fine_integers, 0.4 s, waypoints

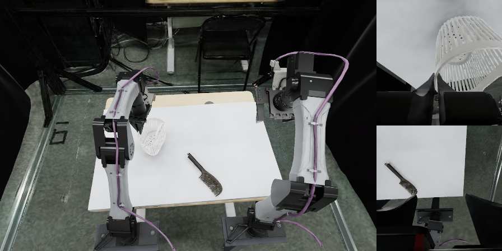R 277 -271 317, 46 2 -89, 0 -100 -2, 87. L 379 194 124, -4 -4 -100, -29 -96 5, 4. Camera -151 28 923, 56 -4 -83, -6 -100 1
27689,-27085,31669,-30287,103,-7457,8700,37860,19389,12398,30650,-4582,-585,396

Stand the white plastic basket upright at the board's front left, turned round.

27695,-27085,31677,-30285,104,-7465,8700,34945,17554,12240,26369,-16171,-853,0
